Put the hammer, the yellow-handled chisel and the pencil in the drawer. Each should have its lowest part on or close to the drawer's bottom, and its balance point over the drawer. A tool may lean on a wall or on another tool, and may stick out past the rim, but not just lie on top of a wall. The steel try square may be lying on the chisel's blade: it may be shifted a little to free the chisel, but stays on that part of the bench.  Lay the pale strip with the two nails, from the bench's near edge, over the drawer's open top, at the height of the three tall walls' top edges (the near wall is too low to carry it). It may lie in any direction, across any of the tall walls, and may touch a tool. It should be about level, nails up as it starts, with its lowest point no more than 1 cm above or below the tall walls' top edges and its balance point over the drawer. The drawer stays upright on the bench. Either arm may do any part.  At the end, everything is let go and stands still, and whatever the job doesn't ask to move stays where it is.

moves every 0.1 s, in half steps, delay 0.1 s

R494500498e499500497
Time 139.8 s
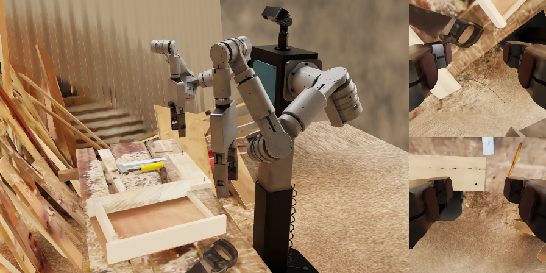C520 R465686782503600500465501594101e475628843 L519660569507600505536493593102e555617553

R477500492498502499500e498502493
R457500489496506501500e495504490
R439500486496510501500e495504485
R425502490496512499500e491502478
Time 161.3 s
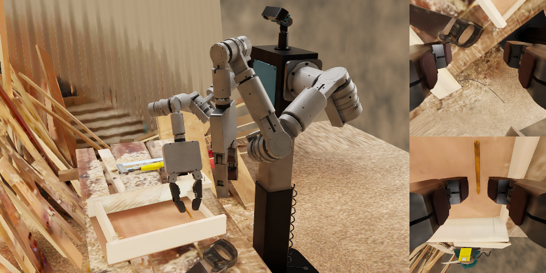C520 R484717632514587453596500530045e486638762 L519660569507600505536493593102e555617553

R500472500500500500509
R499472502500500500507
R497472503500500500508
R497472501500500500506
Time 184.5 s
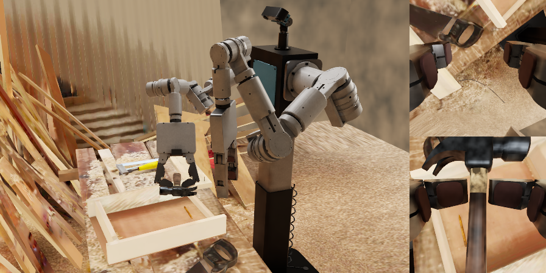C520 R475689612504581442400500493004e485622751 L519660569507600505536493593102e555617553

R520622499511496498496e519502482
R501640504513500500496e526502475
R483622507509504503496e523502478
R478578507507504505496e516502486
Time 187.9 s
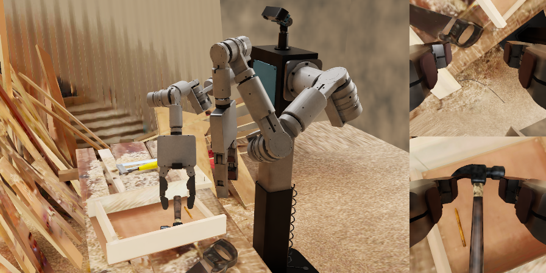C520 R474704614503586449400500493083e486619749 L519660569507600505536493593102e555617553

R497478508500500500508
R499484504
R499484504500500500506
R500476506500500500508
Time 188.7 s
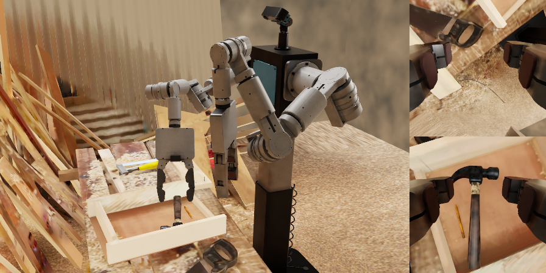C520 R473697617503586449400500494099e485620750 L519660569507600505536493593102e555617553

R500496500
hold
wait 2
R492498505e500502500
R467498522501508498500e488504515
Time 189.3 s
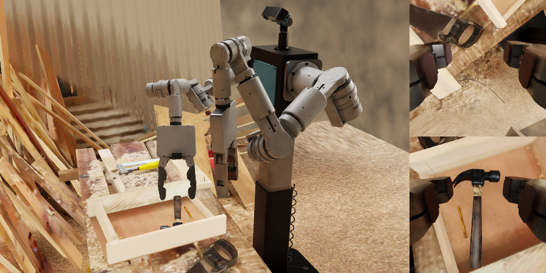C520 R473695617503586449400500493101e484620751 L519660569507600505536493593102e555617553

R438494541501518498500e472504537
R412496568503526499500e457506559
R394498593503532499500e450508580
R382502619503538499500e445510599
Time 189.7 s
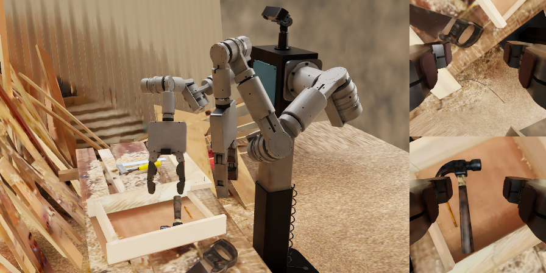C520 R459693628497586449400502509101e478621760 L519660569507600505536493593102e555617553

R382506642504542499500e448508615
R388512663504544499500e452504627
R398518680505544498500e460502639
R415524695507546498500e472498643
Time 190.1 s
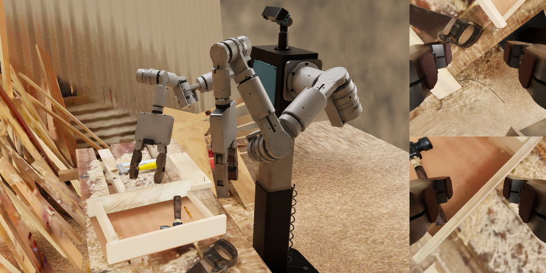C520 R435695659482588455409503541101e468622785 L519660569507600505536493593102e555617553

R433528701507548498500e484496645
R455532705508544496500e496492645
R474532701508542496500e507488639
R491530690508540496500e517486630
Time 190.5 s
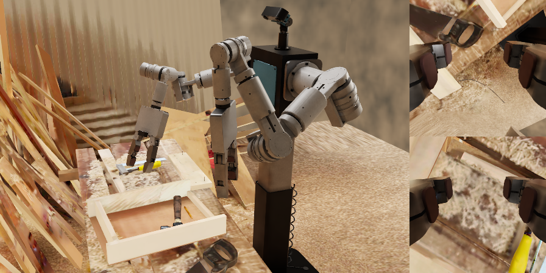C520 R423700702471590468429503571101e465621815 L519660569507600505536493593102e555617553

R505528674508536496500e522486614
R514526650505532498500e526486599
R518520621504526499500e526488582
R516514591504518499500e520490556
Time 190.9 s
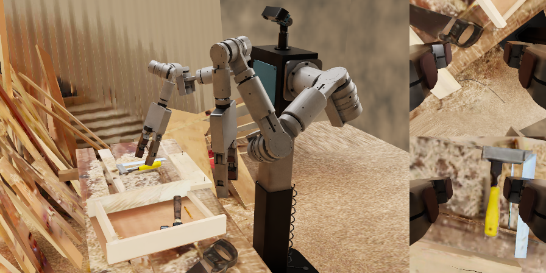C520 R425706736466592480451501587101e469619837 L519660569507600505536493593102e555617553

R511508551503510499500e514494533
R503504520e506498513
hold
hold
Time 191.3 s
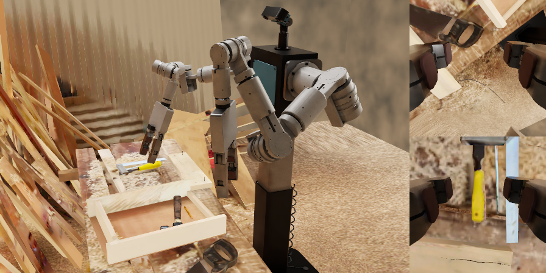C520 R427708746466592484457500590101e471618844 L519660569507600505536493593102e555617553

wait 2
R497510497500500500486
R494520494500500500486
R493524495500502500489e510542489
R493526495500502500491e515552488
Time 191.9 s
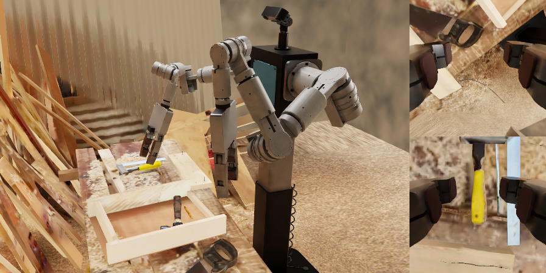C520 R426710746465592484457499590083e472619843 L519660569507600505536493593102e555617553

R499528491499500497495
R496526494499500497494
R495526496e514540490
R497526497e517548487
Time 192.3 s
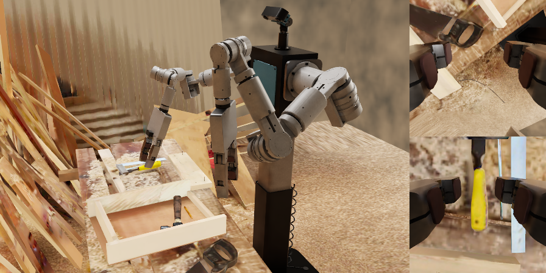C520 R424716745466593484458500591071e474626842 L519660569507600505536493593102e555617553

R504522495
R501516498
R501508498500500500460
R502502501500500500460e506514496
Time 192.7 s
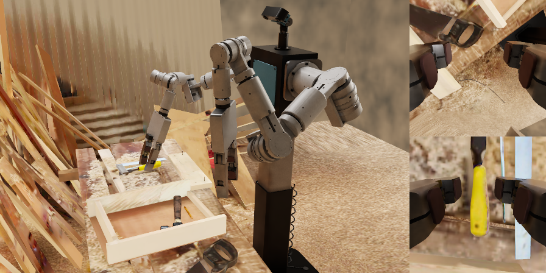C520 R424720745466593484458500591055e476632841 L519660569507600505536493593102e555617553

R500500500499500502471e506512496
R501500498500500500479
R500500500500500500490
hold
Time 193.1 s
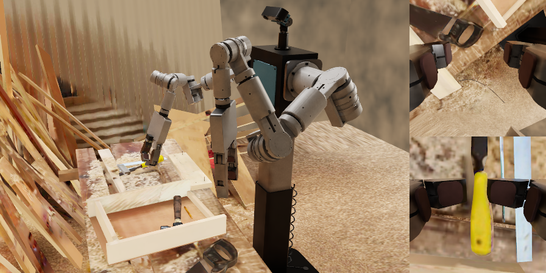C520 R425721745466593484458500591005e477633840 L519660569507600505536493593102e555617553

hold
hold
R503488499505500491496
R504476501508500484496
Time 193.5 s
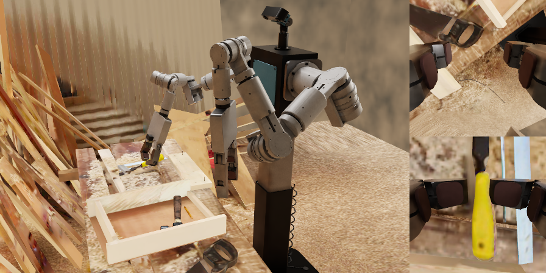C520 R425720745467593485458500591004e476633839 L519660569507600505536493593102e555617553

R497468497506500483496
R499470497509500482496e477496441
R501470498509500482496e480500433
R505472491507500481496
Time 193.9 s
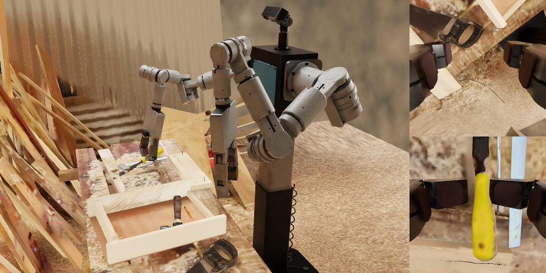C520 R425715746481598492458499591004e471629829 L519660569507600505536493593102e555617553

R507472498506500483496
R508474503508500484496
R511476506507500486496e491496450
R513476505505500487496e496504452
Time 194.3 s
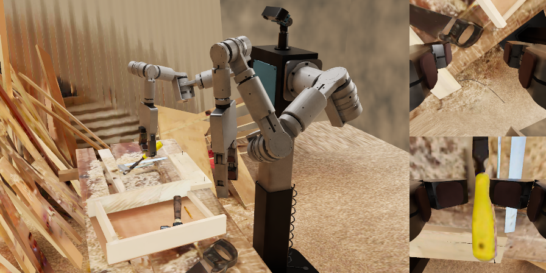C520 R427709747494600498458499591004e466625819 L519660569507600505536493593102e555617553

R521486501503500491496
R521490508502500494496
R512494507
R511498506e508522495
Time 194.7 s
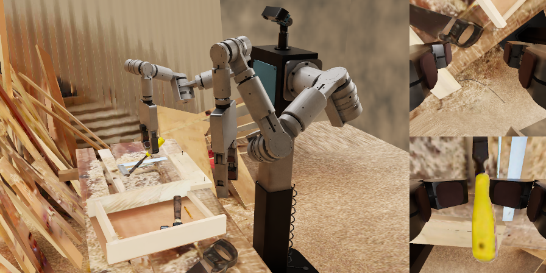C520 R431706748500600500457500591004e466626814 L519660569507600505536493593102e555617553

R516498510e512530496
R518498504
R513498505
R512498507
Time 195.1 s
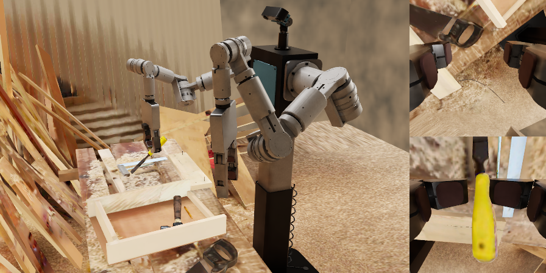C520 R434705750500600500457500590004e468630814 L519660569507600505536493593102e555617553

R512498509499500502496e510524502
R510498508e511526498
R514492503492490510496
R513486505487482519496
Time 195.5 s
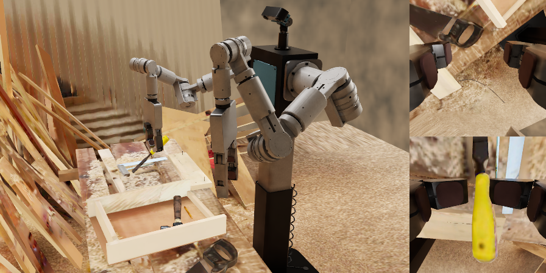C520 R436705751498600499456500590004e470634817 L519660569507600505536493593102e555617553

R510486508485480522496
R504484506485478524496
R502484507485478524496e544538567
R501486504485478524496e551536570
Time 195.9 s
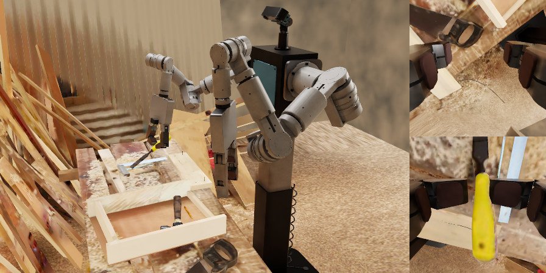C520 R438701752482597486442501581004e476640830 L519660569507600505536493593102e555617553

R503494503491488514496
R504502508
hold
hold
